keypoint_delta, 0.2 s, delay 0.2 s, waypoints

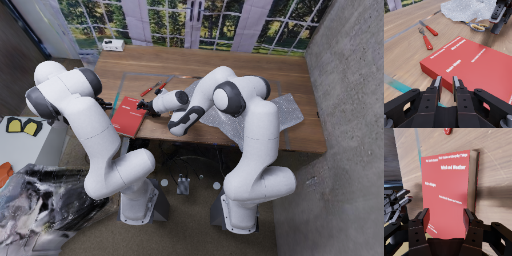R -262 995 634, -69 69 22, 65 73 -21, 50. L -468 1018 683, 80 50 32, 37 0 -93, 17. Camera 1095, 1 88 47, 100 -1 0

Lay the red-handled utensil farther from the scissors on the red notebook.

R505500501496496500502504499 L502498502498502503501502495
